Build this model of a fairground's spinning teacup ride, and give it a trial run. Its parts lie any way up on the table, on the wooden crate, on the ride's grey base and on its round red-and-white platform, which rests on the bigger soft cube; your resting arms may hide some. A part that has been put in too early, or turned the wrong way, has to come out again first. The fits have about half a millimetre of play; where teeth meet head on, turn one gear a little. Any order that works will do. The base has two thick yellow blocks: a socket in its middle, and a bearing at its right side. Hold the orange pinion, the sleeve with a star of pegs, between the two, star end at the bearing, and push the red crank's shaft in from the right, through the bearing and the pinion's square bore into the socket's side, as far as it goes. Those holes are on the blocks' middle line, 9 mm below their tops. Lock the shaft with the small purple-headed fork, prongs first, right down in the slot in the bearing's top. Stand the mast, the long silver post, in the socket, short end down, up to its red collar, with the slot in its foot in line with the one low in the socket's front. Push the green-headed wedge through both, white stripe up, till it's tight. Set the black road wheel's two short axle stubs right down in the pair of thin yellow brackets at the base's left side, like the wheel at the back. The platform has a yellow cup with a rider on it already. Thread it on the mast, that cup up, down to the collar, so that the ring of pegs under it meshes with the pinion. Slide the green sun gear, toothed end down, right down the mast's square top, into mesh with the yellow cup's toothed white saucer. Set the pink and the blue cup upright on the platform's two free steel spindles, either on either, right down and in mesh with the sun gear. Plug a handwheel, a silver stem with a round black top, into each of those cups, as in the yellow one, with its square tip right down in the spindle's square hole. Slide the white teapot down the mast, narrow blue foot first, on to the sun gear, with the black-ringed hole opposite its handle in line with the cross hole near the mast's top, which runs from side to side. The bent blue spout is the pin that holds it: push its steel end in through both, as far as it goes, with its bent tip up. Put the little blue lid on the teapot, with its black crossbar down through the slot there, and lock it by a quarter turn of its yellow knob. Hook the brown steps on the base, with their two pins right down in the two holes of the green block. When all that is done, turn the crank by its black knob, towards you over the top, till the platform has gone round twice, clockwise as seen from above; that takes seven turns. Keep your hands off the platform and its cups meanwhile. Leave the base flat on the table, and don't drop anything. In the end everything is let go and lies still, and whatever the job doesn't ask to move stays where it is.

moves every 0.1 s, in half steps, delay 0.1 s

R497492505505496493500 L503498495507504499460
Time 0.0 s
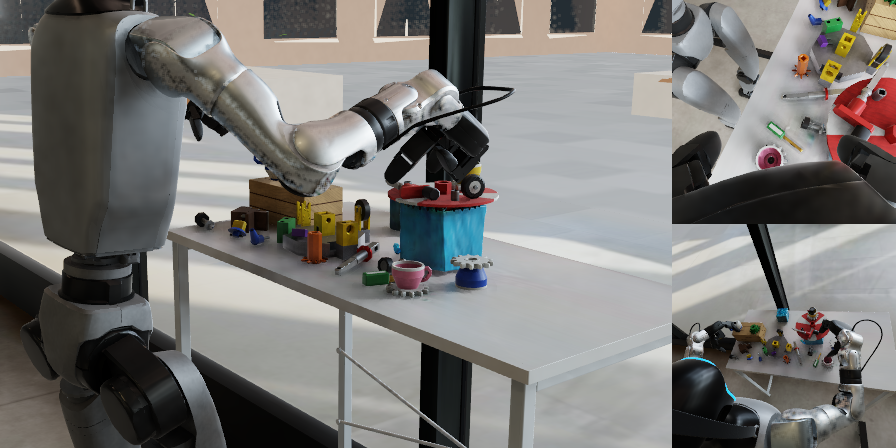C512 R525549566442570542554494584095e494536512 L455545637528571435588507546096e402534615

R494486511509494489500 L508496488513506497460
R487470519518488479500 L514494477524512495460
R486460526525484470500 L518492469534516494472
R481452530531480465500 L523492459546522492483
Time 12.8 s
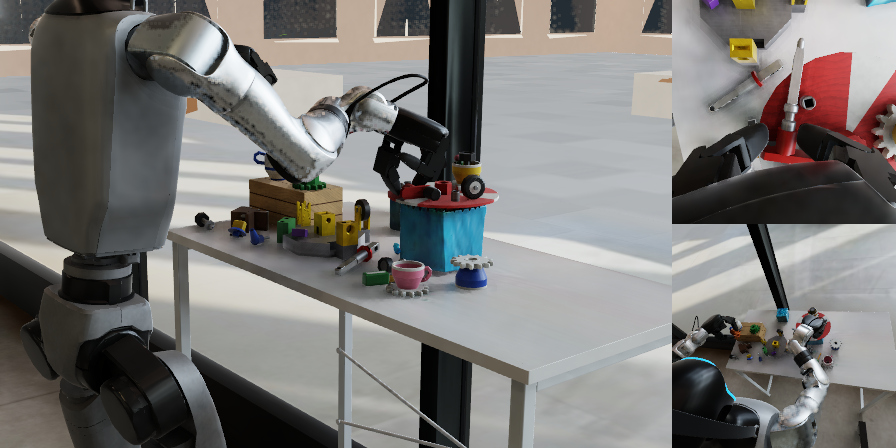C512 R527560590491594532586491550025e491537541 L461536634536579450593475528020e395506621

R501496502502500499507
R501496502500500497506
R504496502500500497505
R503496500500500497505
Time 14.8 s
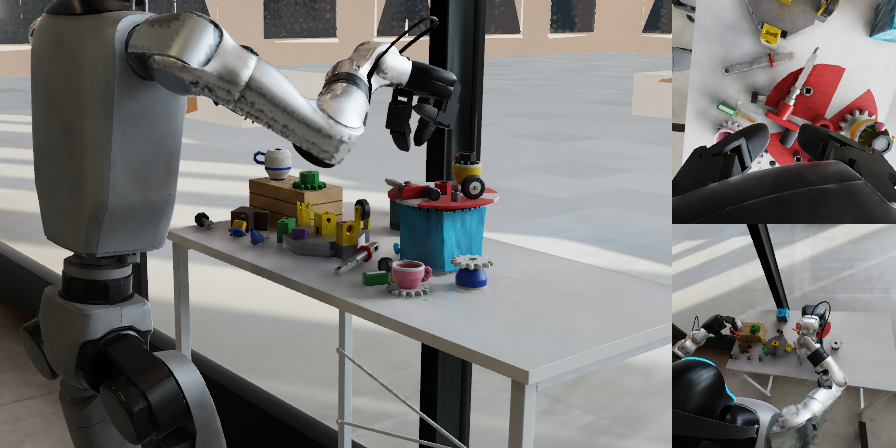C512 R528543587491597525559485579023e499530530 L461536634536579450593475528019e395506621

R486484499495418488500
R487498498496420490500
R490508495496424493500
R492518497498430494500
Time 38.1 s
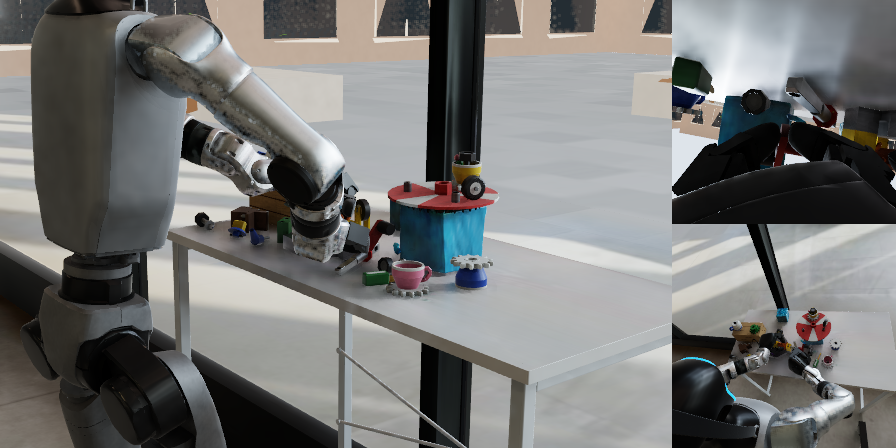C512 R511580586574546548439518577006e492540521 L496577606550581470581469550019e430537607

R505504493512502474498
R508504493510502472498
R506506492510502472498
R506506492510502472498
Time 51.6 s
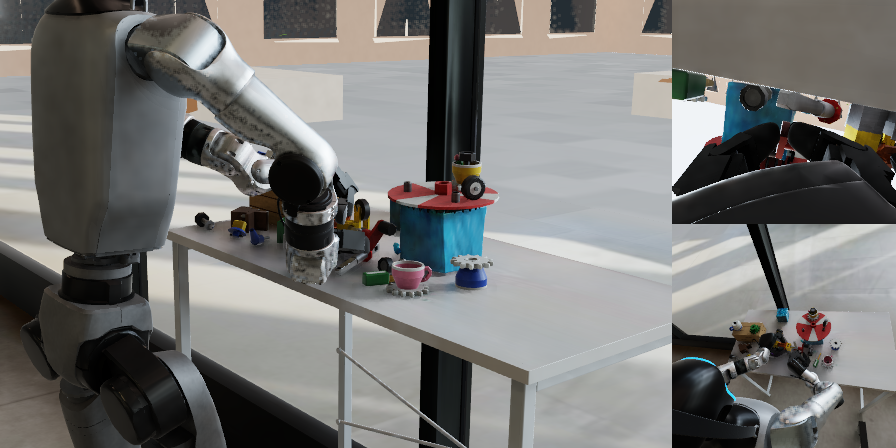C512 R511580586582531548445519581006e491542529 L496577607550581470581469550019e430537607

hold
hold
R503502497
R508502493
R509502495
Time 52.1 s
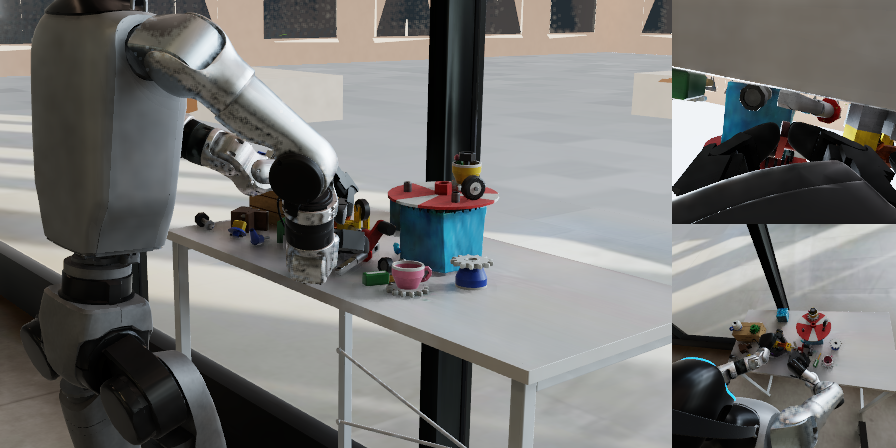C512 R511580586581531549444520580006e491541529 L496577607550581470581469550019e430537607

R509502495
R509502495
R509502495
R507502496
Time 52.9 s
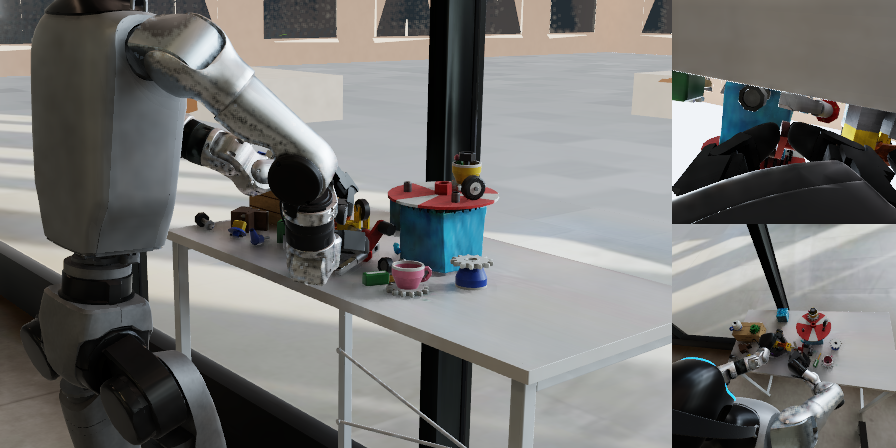C512 R511580586581531550443519580006e491542528 L496577607550581470581469550019e430537607

R505502496
R505500496
R505500496
R503500497
R503500497
R503500497
R503500497
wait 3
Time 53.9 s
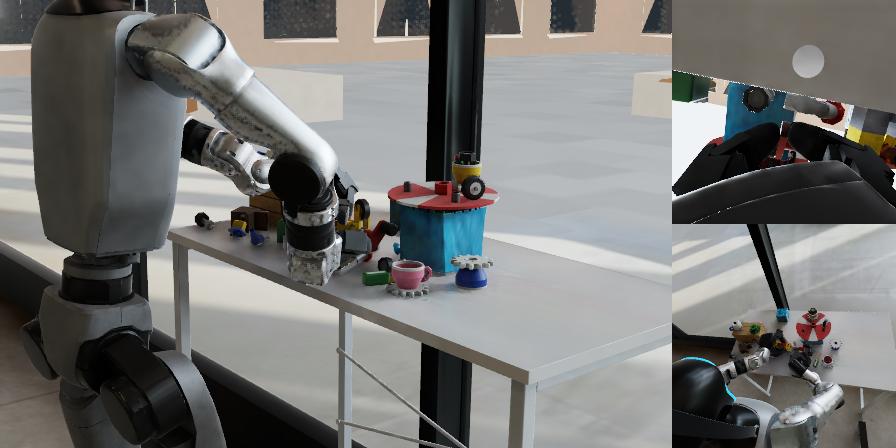C512 R512580586581531549444519581006e491542528 L496577607550581470581469550019e430537607

hold
L500500500498500501519
L499500498498500501519
L500500500498500501515
L500498500500500500509
L501498502502500499507
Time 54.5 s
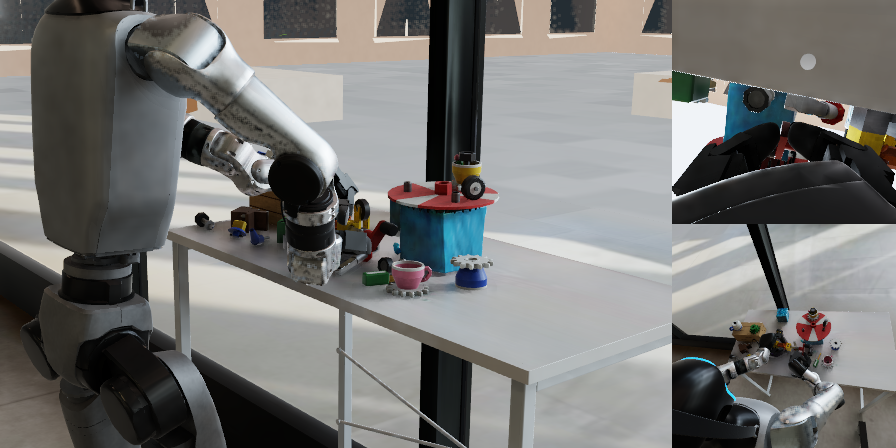C512 R512580586581531549444519581006e491542528 L496577606549582469581470550025e430537607

L501498502502500499506
L501498502502500499505
L501498502502500499505
L501498502502500499505
L501498502500500500505
L501498502500500500505
L501498502500500500505
R498500504 L501498502500500500505
R495500507
R494500508
R492500509
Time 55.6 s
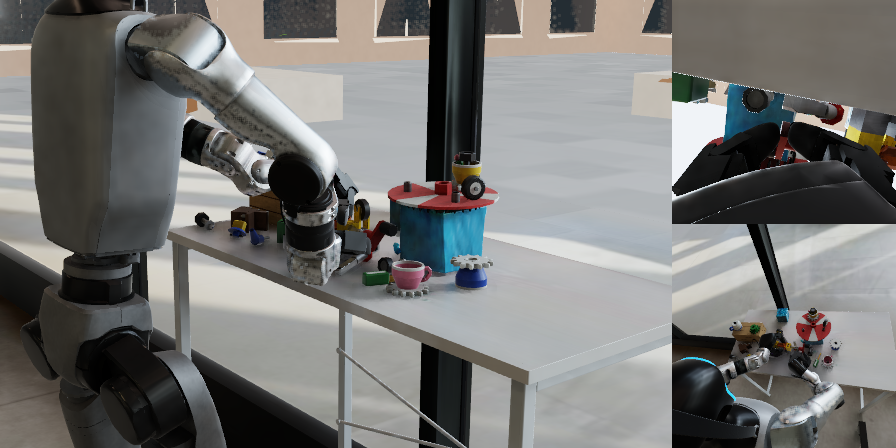C512 R512580586582532549444519581006e491542528 L496577606549582469581470550027e430537607

R500500500500500500498
hold
hold
hold
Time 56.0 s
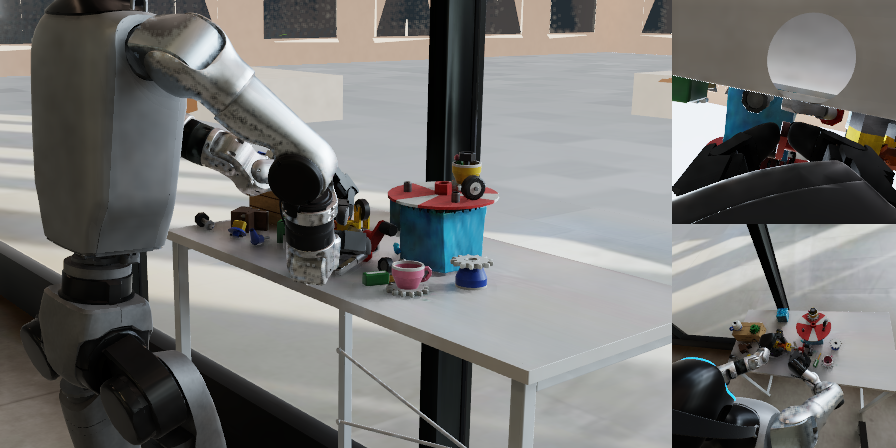C512 R512580586582531548445520581006e491542529 L496577606549582469581470550027e430537607

hold
R500500500505500493498
R498502504509500486498
R501502504513502478498
R503502503513500475498
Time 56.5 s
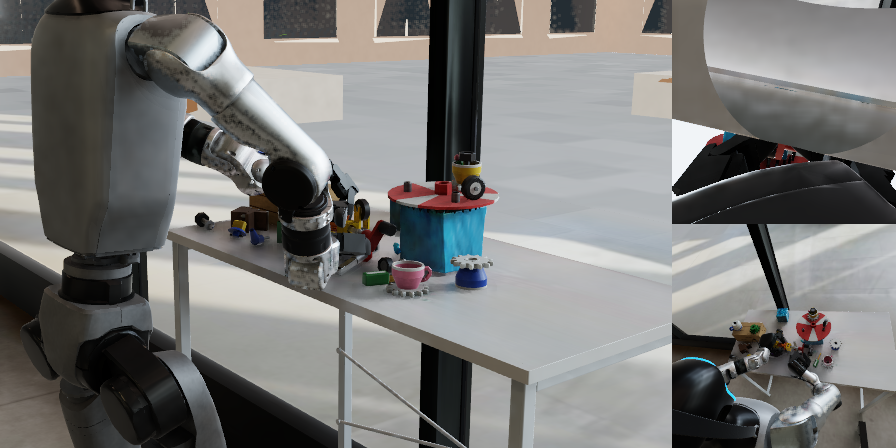C512 R511581586583526549446519582006e488544530 L496577606549582469581470550027e431537607

R504502502513500475498
R504498499510500478498
R506498498507500486498
R503498497497498503498e519492489
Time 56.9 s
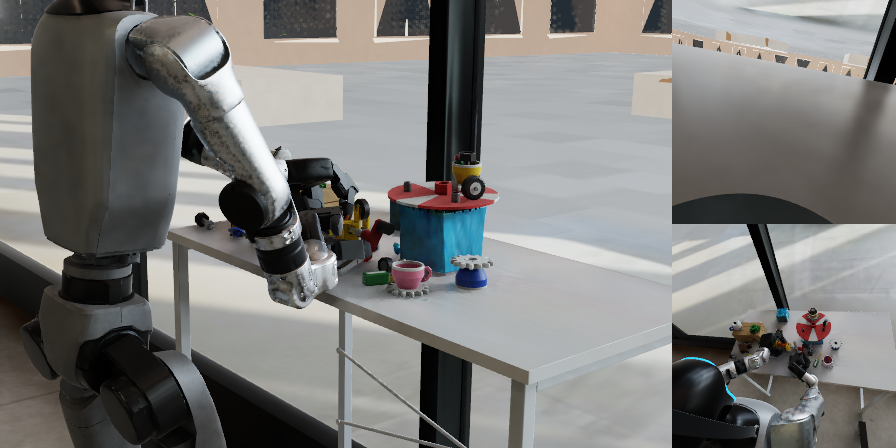C512 R512581587585512551448520583006e479549533 L496577606549582469581470550027e431537607

R503498495490502516498
R492500499483498529498
R473504505479494537498
R467510505477494541498
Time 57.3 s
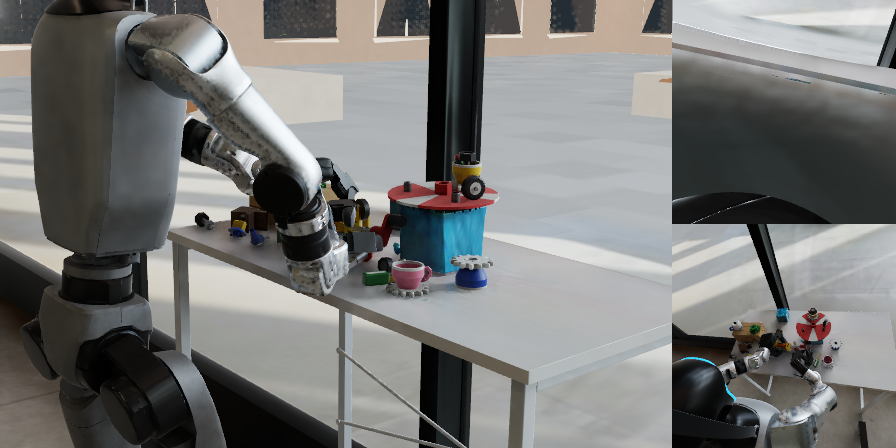C512 R515579586586521547449520584006e487544531 L496577606549582469581470550027e431537607

R471508504479494540498
R474510504490494519499
R480510504503494497499
R488508505513496478499
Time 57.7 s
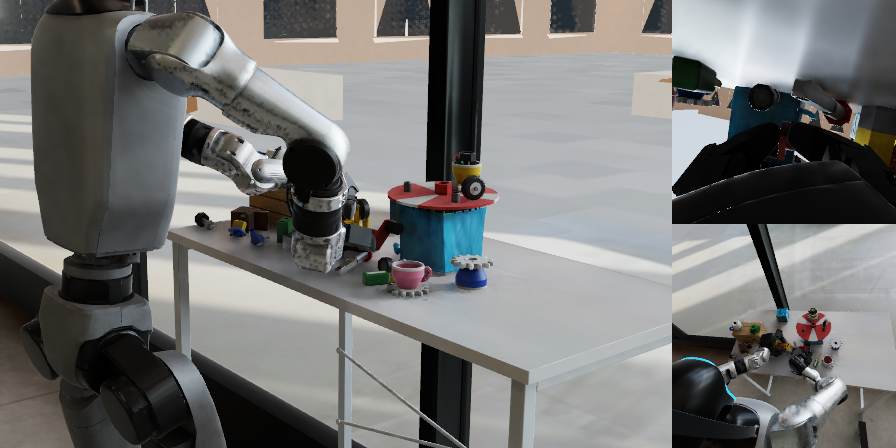C512 R513580585581538544446519582006e493539529 L496577606549582469581470550027e431537607

R492504507516494473499
R492502507510494481499
R494500505505494490499
R490500506502494499499
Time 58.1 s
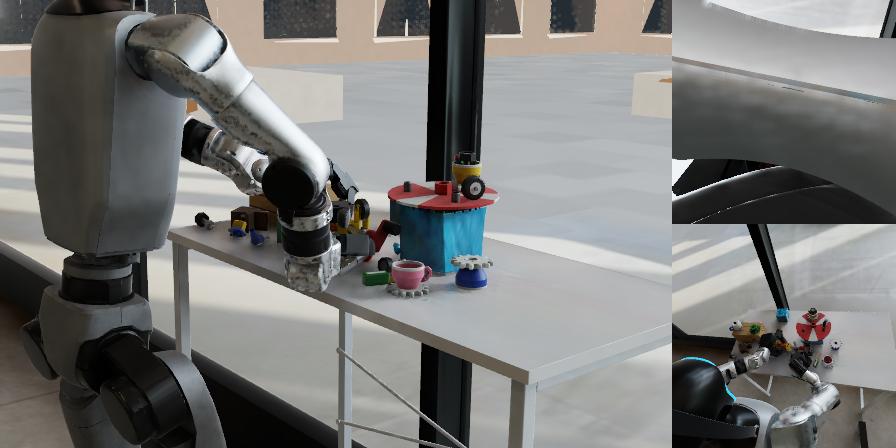C512 R513580586585525547448520583006e489544530 L496577606549582469581470550027e431537607

R493502504
R490502504
R491502502
R500500500500500500499
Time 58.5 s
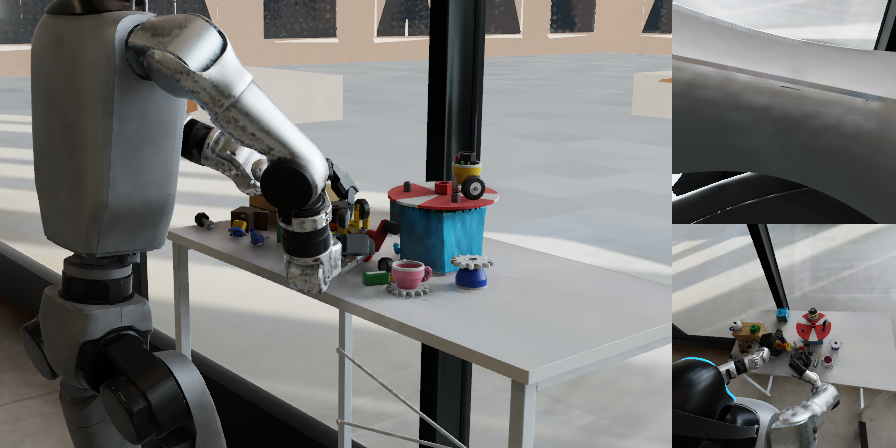C512 R513580586584525548447520583006e489544530 L496577606549582469581470550027e431537607

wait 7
R497498500494502508499
R497496500488502516499
R492496499484502524499
R492496499481504527499
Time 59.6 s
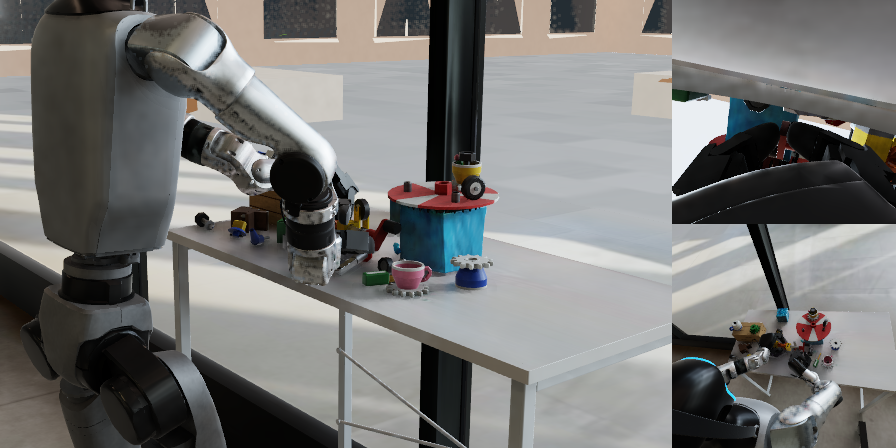C512 R513580586583531546447521582005e492541530 L496577606549582469581470550027e431537607

R492494499481504530499
R492494499481504530499
R493496501482504531499
R496496501481502530499
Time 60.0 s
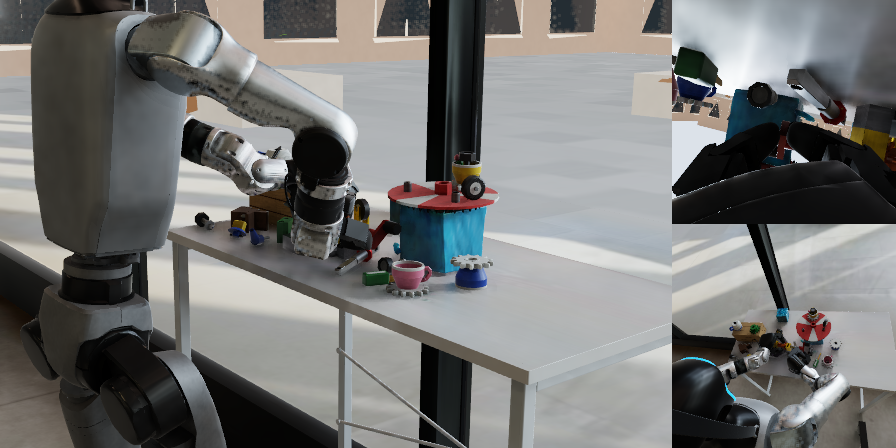C512 R512579586577551539445521581005e498532529 L496577606549582469581470550027e431537607

R497496503482500531499
R497496503481500533499
R497496503482502531499
R497494503484502530499
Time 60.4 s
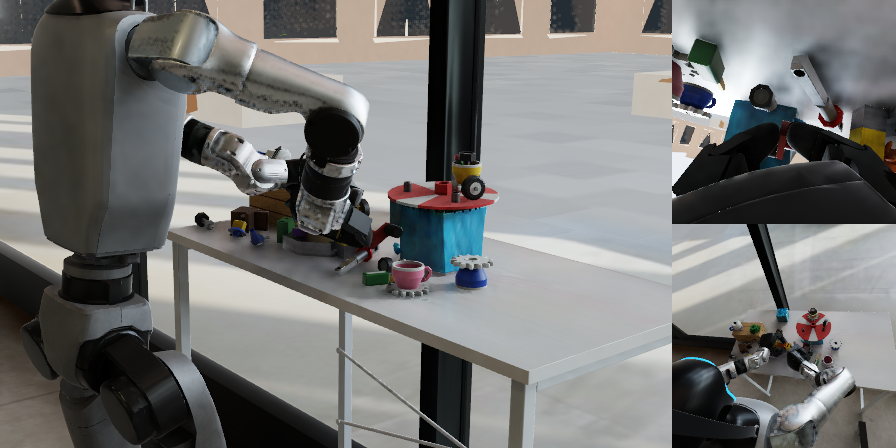C512 R511579585568566533442520579005e501527528 L496577606549582469581470550027e431537607

R498494504487500527499
R497492508487500527499
R496490511488500526500
R493488514488500526500
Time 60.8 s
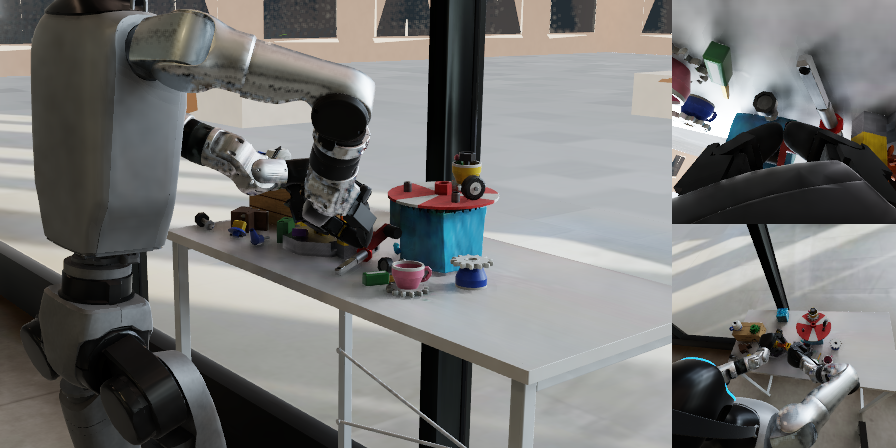C512 R511579585557579524440520578000e503522528 L496577606549582469581470550027e431537607

R493486514490498525500
R496486514491498524500
R498486513494498524500
R502484514496498522500
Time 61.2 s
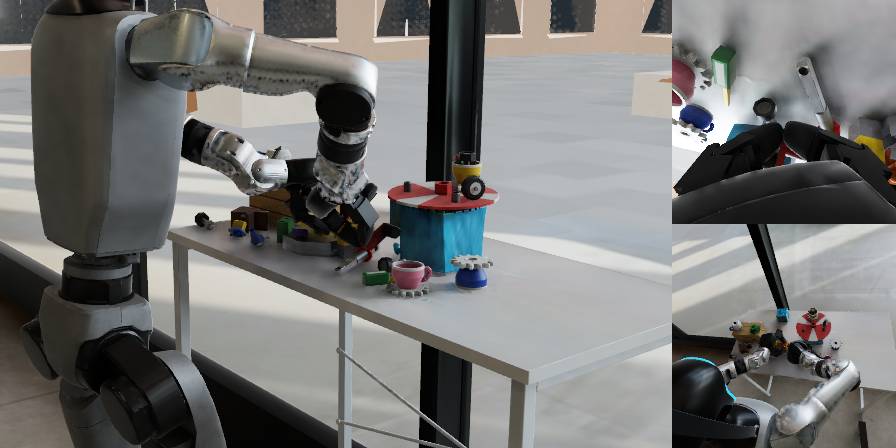C512 R511579584545588516438519576000e504518528 L496577606549582469581470550027e431537607

R502484514497500518500
R502484514498500513500
R501484513509500495500
R501486513517500480500
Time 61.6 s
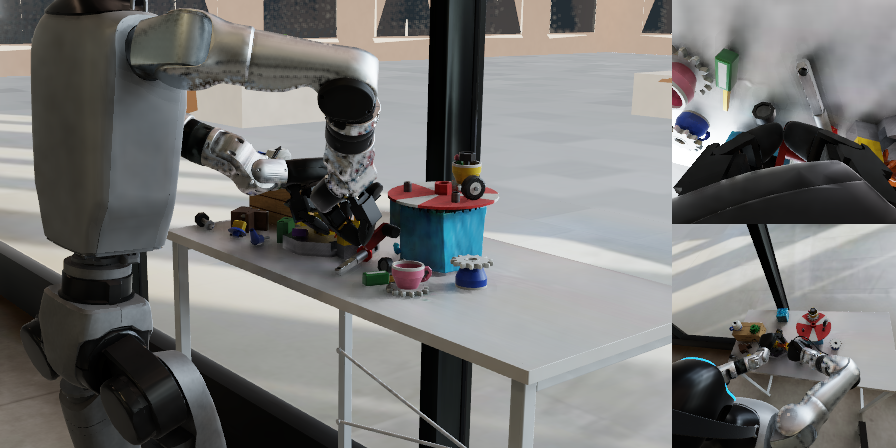C512 R510579584537592511436516575000e504517529 L496577606549582469581470550027e431537607

R501484513515500484500
R503484513507500499500
R504486510
R504486510
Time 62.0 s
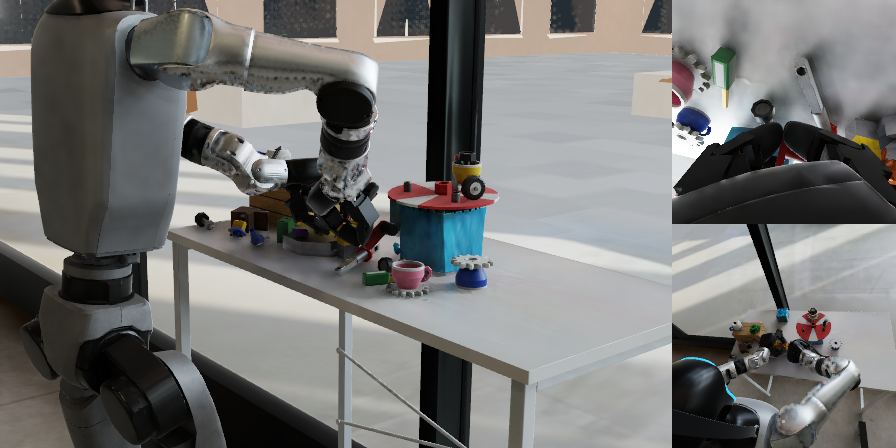C512 R510579584542590515436517575000e504517528 L496577606549582469581470550027e431537607

R505484512
R505484512
R500500500500500500500
hold
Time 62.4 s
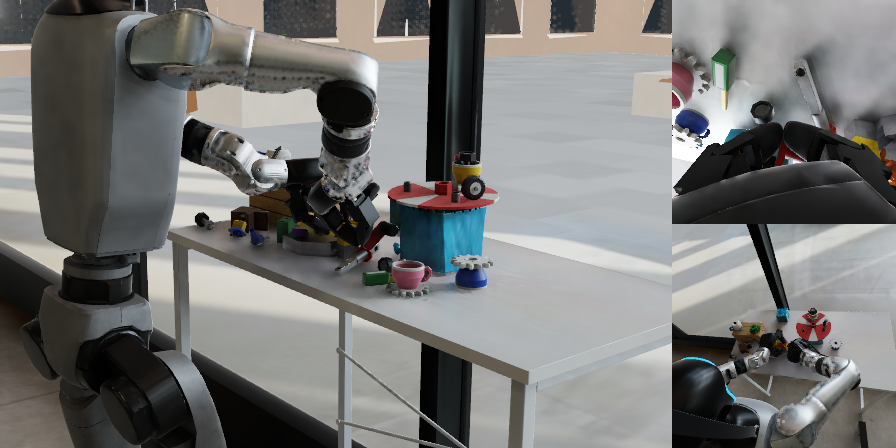C512 R510579584540590514436516575000e504517529 L496577606549582469581470550027e431537607

hold
R504498499
R504498499
R504498499
R504498499
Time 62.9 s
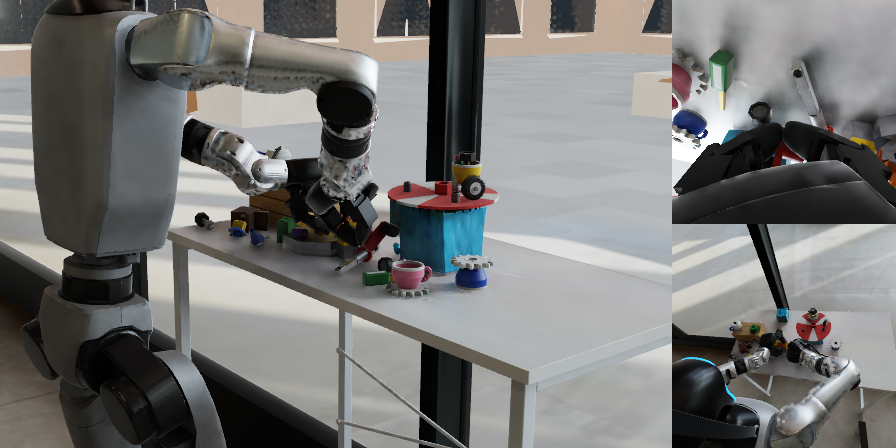C512 R509579585540591515436516575000e504517529 L496577606549582469581470550027e431537607

hold
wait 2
R492494494
R484488488
R470476487493490501500
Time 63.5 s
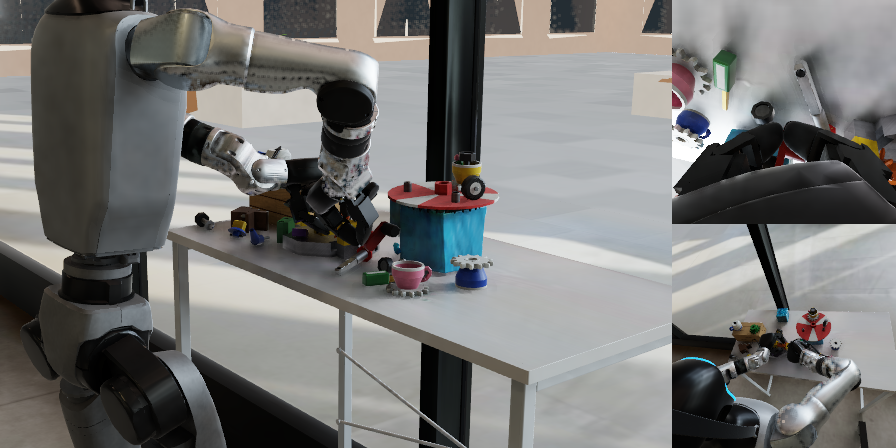C512 R509578584540591514436516575000e504516528 L496577606549582469581470550027e431537607

R457468490487478501500
R446460486478464496524
R439460482472454492524
R448460479469446482521
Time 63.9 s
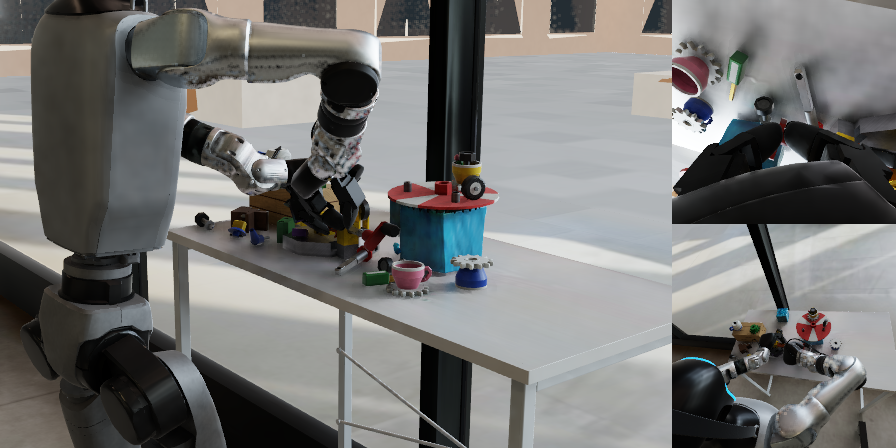C512 R503571582540591513427523565004e505510526 L496577606549582469581470550027e431537607

R457464479468440472514
R484478490471438464509
R505488503476440460507
R524508521477444462506
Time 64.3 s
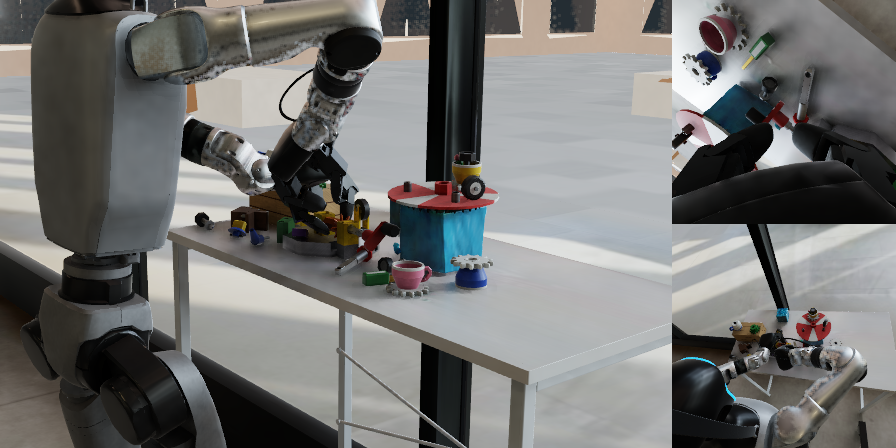C512 R497564581550585516416544531016e504501529 L496577606549582469581470550027e431537607

R539520532480448462505
R539532535479454467505e489514557
R539534532478458469500
R534532526476464473500
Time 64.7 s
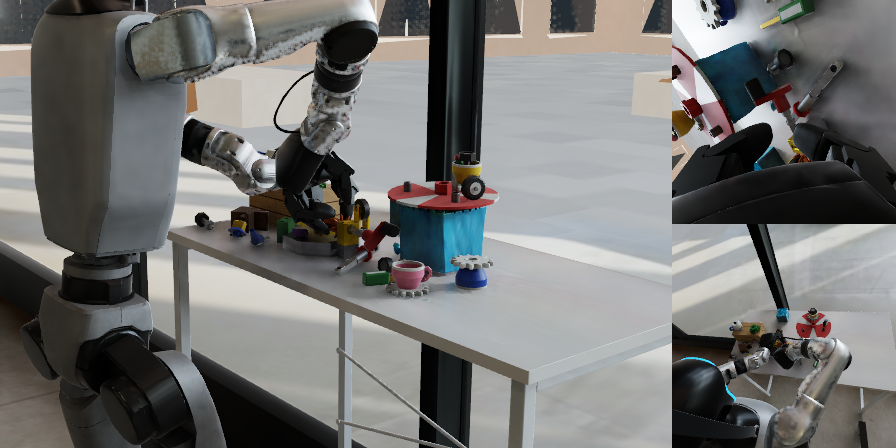C512 R502569586560575526423564494017e502501540 L496577606549582469581470550027e431537607

R528530523476470476500
R528530510476478479500
R525526507477482480500
R522520504480486483500
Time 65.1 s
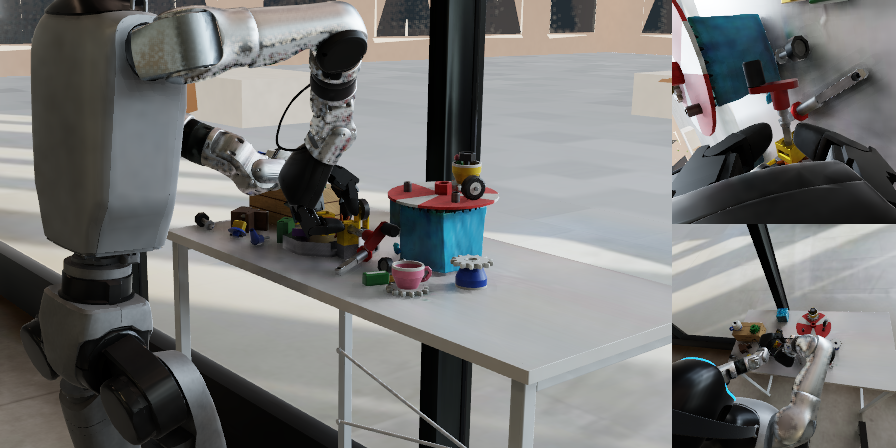C512 R505574590564571528434570473018e499504549 L496577606549582469581470550027e431537607

R520516501484488485500
R517508498491494489500
R514504495495500494500
R512502495
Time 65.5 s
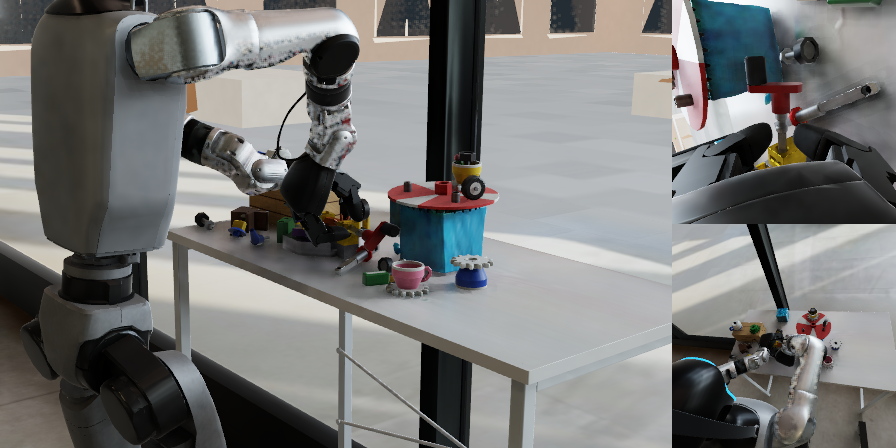C512 R506576591566570528439571465018e497506552 L496577606549582469581470550027e431537607

R510500496
R509500498
R507500496
R506500498
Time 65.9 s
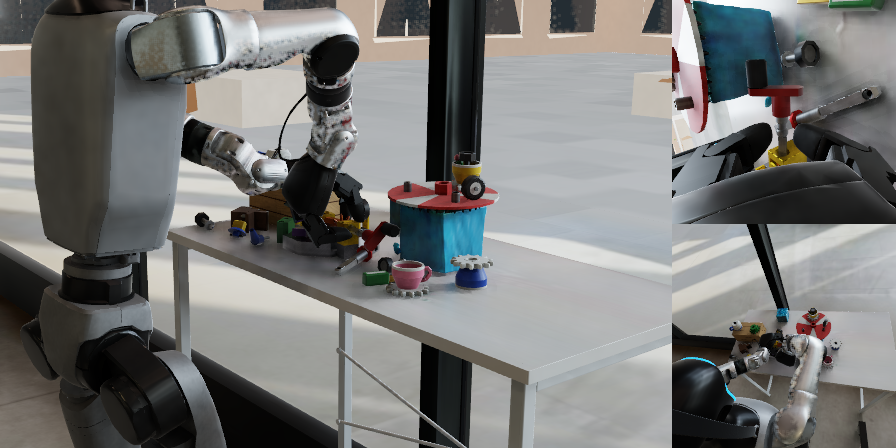C512 R507576590567569527440572464018e496506552 L496577606549582469581470550027e431537607

R504500499
hold
hold
hold
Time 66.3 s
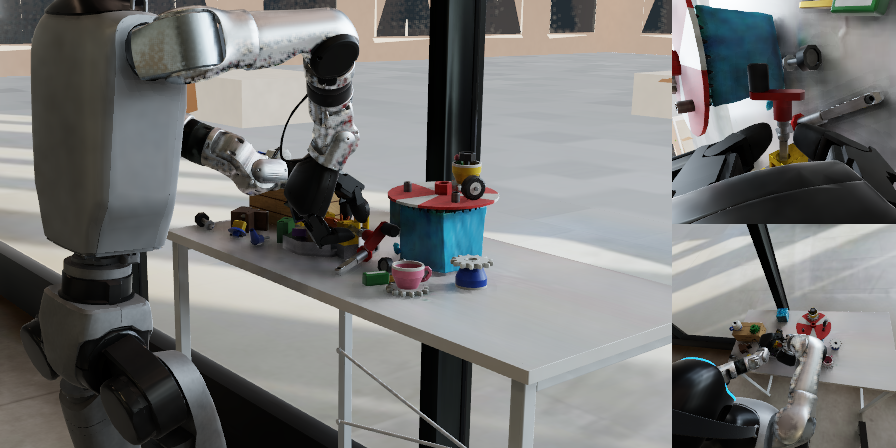C512 R508576590567569526440572464018e496506552 L496577606549582469581470550027e431537607

hold
R505504503
R512508505
R512508505
R513510502500498497500
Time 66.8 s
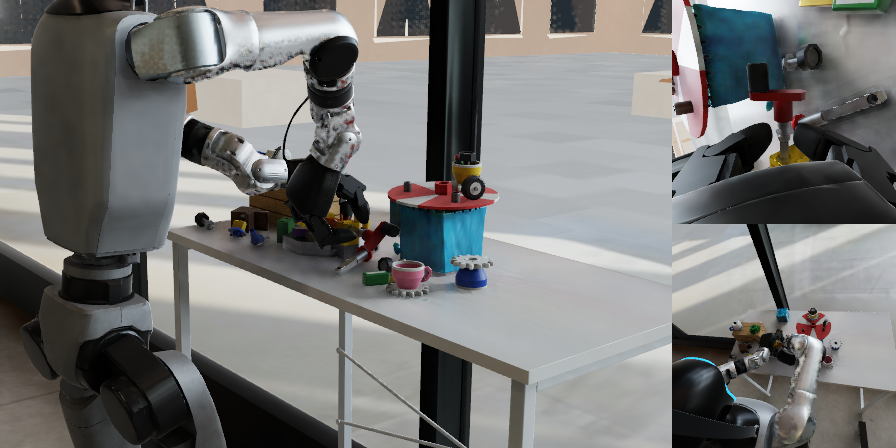C512 R509577591567569526440571465018e496507553 L496577606549582469581470550027e431537607

R513510502
R514512504
R510508502
R510508502
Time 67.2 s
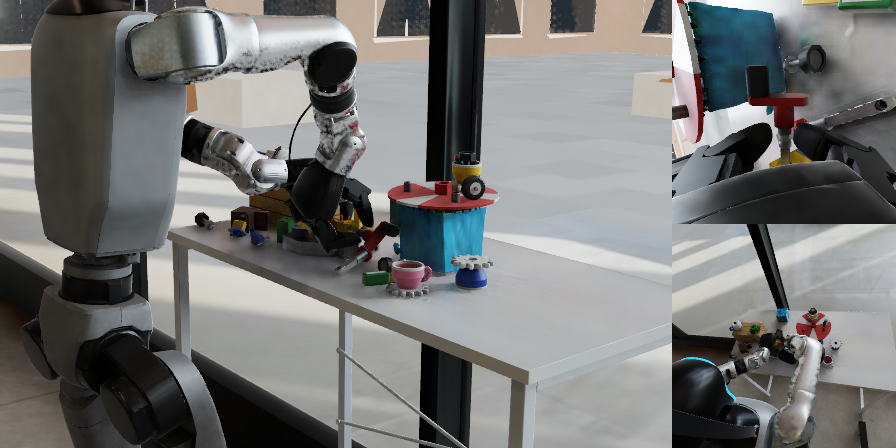C512 R510578592568569526440572465018e496509553 L496577606549582469581470550027e431537607

R510510502499500498500
R508508501
R507504499
R503502497499500498480
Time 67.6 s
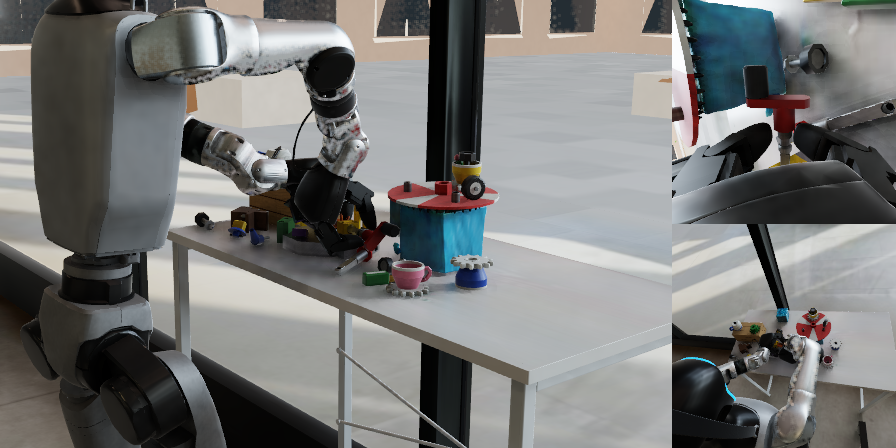C512 R511579592568569526440572465018e495510554 L496577606549582469581470550027e431537607

R503502497499500498480
R503502497499500498488
R503502497499498498492
R503502497499498498492
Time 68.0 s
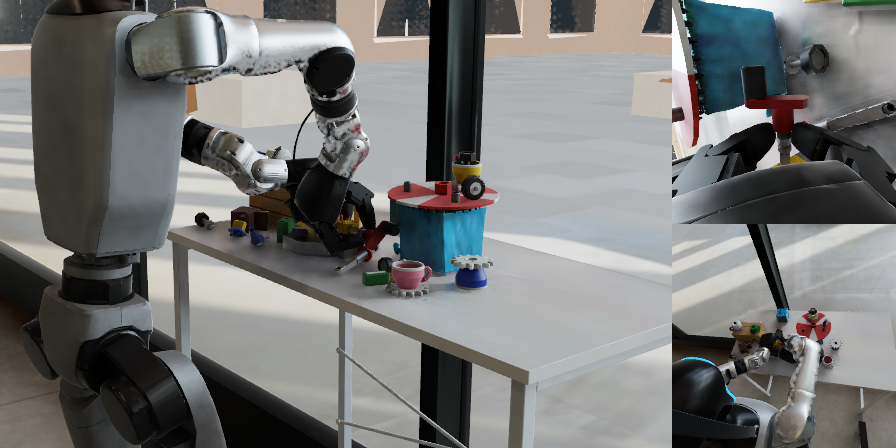C512 R511579592568569526440572465013e495510554 L496577606549582469581470550027e431537607

R502502499499500498492
hold
hold
hold
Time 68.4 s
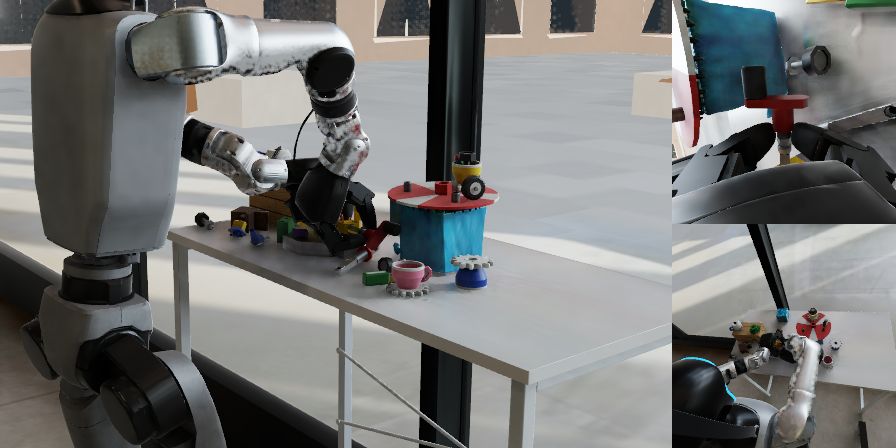C512 R512579592568568526441572464013e495510554 L496577606549582469581470550027e431537607

hold
R498500501
R500498506
R496498511
R493498514
R492498512
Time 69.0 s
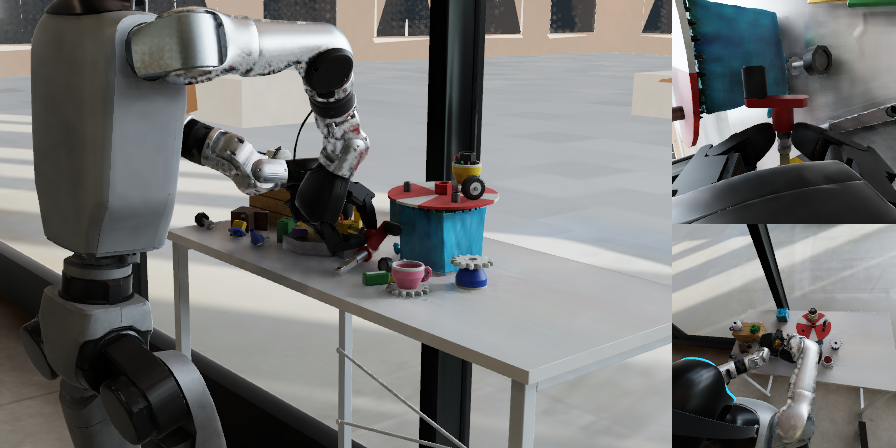C512 R512579593569568525442573463012e494510555 L496577606549582469581470550027e431537607

R491498514
R487498519
R486496520
R500500500500500500492
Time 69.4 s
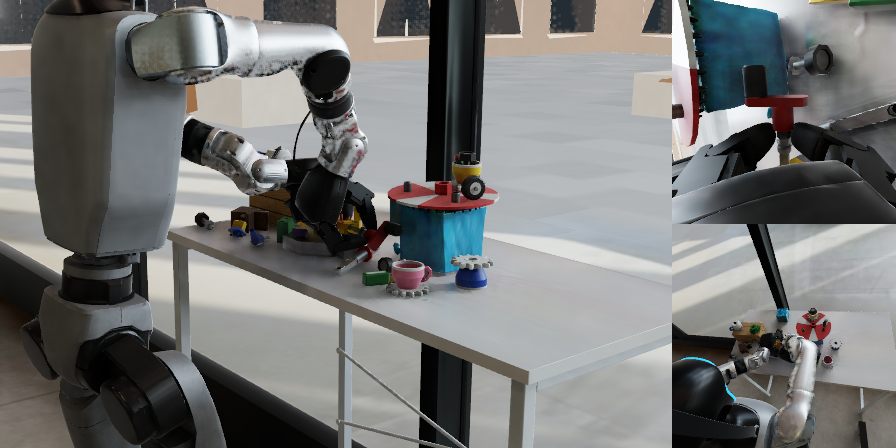C512 R512579593570568523442573462012e494511555 L496577606549582469581470550027e431537607

R500500500
hold
hold
hold
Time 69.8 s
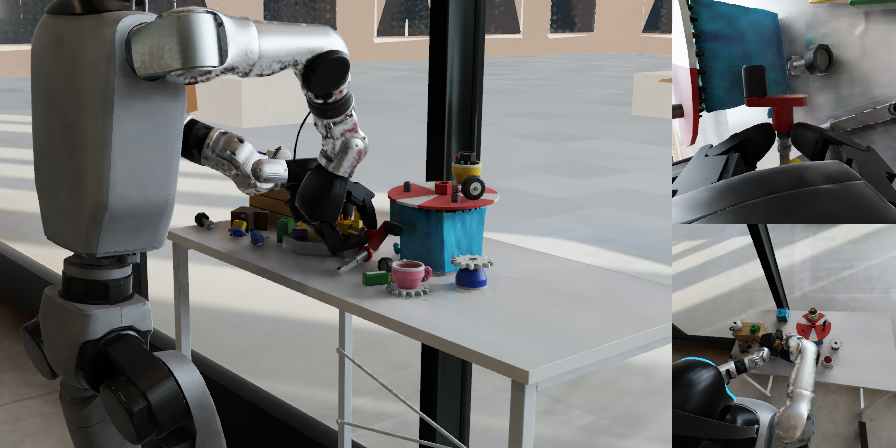C512 R512579593570568523442572463012e493511556 L496577606549582469581470550027e431537607

R496498501499508498492
R493498501497514497492
R491498502500514494492
R490498504502508493492
R491498505506502489492
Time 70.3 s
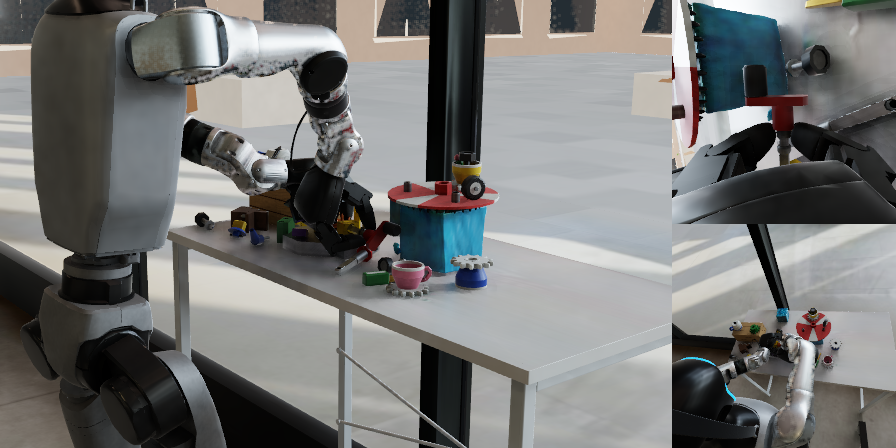C512 R512579593574565518443574466012e493511556 L496577606549582469581470550027e431537607

R491496508511500485492
R491496508512500484492
R491496508514498483492
R491496508506498498492
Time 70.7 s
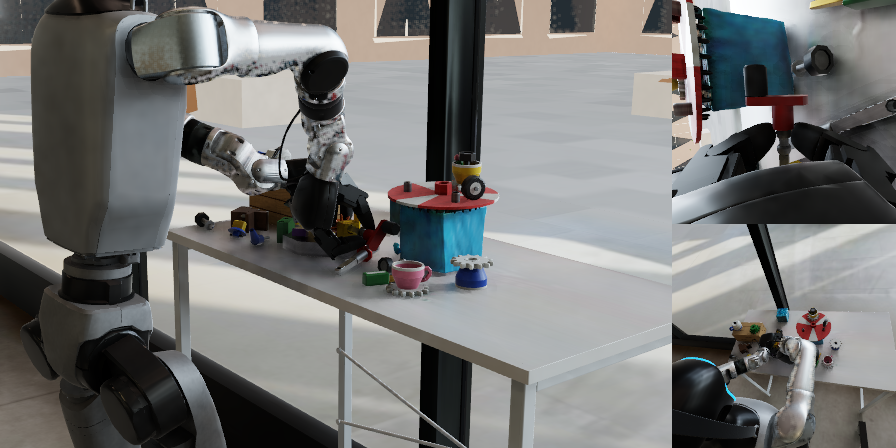C512 R512579593581555521452582470012e493511556 L496577606549582469581470550027e431537607

R491498508499498511492
R491498508491500524492
R491498508488500526492
R492496507487498527492
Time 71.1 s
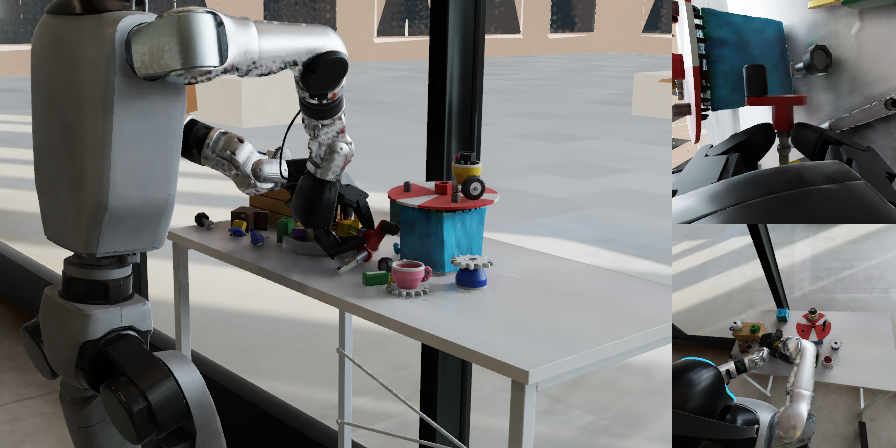C512 R512579593578560518447578468012e493511556 L496577606549582469581470550027e431537607

R492496507487498527492
R494498505488498526492
R495498507488498526492
R495498507490498525492
